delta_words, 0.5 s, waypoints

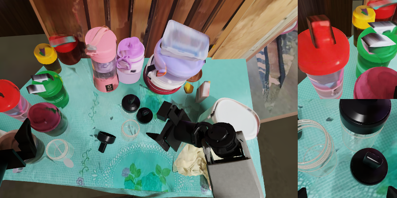R 110 545 136, -61 72 34, 50 2 86, 73. L -256 455 95, -14 40 91, 99 0 16, 89. Camera 646, 15 92 37, 99 -16 0

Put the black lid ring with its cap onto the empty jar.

R right 34 up 2 away 29 tipaway 2 ccw 3 tipleft 2 open 5 L right 0
